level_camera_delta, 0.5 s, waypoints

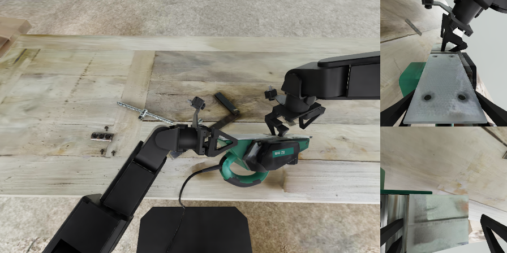R 298 444 238, 17 92 -36, 90 0 43, 99. L 99 413 197, 97 23 7, 23 -79 -56, 74. Base. Camera 547, 0 87 50, 100 0 0

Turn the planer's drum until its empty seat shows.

R491480525497500498501 L499503500499500502491 B500500500
